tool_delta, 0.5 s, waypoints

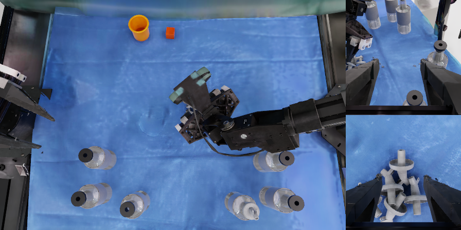R 39 612 173, -27 82 50, 77 -13 62, 42. L -230 383 69, 88 34 -33, -37 6 -93, 42. Camera 680, -3 97 24, 100 4 0

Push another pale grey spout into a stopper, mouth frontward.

R496500517504502500501 L500500500500500500501
